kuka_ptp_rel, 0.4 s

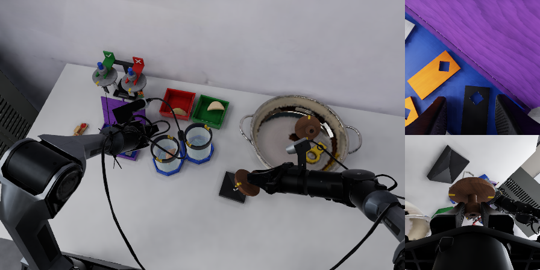R joints 5 99 -45 79 57 -82, 299 -86 113, 14 84 -52, -61 49 63, 27. L joints -15 110 -55 51 30 -98, 387 278 17, 39 31 -87, 61 -79 -1, 34. Camera 22 -10 796, 47 10 -88, 20 -98 0

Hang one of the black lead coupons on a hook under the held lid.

R: GRIP(0.0)
L: PTP_REL {A1 0.08, A2 -0.03, A3 -0.14, A4 0.10, A5 -0.11, A6 0.21}
L: GRIP(19.5)
